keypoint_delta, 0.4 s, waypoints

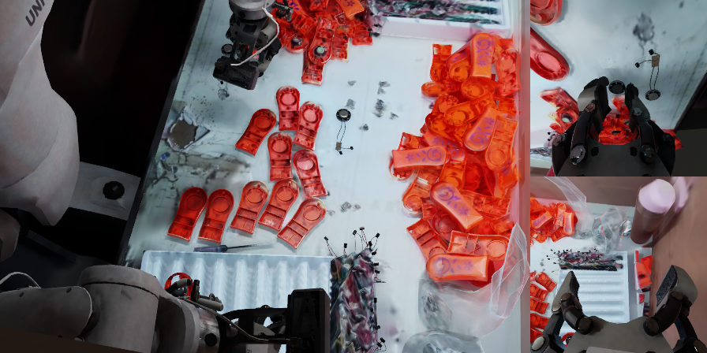R 56 740 171, 82 58 -4, -5 0 -100, 120. L -21 932 771, 0 100 0, -92 0 38, 22. Camera 953, 0 87 50, 100 0 0

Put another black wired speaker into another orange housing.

L509473445507501496494501502
